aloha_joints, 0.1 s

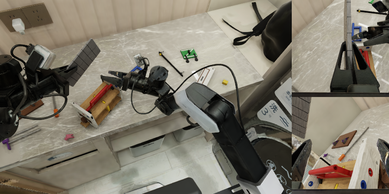R joints 24 143 -83 -72 34 45, 519 3 134, 52 84 14, 68 -31 -66, 94. L joints -18 112 -92 -2 -30 22, 486 98 248, 60 -73 -32, -79 -60 -14, 5. Camera 81 10 675, 49 -16 -85, -31 -95 0
[-0.319, 1.951, -1.614, -0.032, -0.526, 0.387, 0.05, 0.427, 2.498, -1.454, -1.259, 0.585, 0.786, 0.93]

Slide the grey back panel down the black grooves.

[-0.317, 1.969, -1.661, 0.034, -0.524, 0.396, 0.00, 0.427, 2.498, -1.454, -1.259, 0.585, 0.786, 0.93]
